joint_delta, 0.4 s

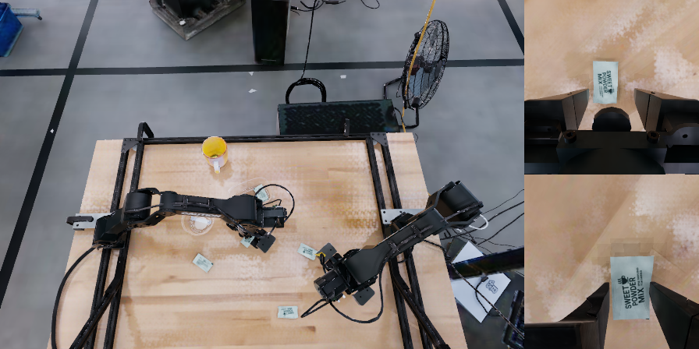R joints 32 90 50 -50 -1 -7, -128 -254 37, 1 -1 -100, 78 62 0, 33. L joints 2 131 105 -65 0 -50, 5 25 33, -1 2 -100, 63 78 1, 52. Camera -211 -28 996, 40 0 -91, -2 -100 -1

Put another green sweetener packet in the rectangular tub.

R500500500500500500495 L492511497515499491501
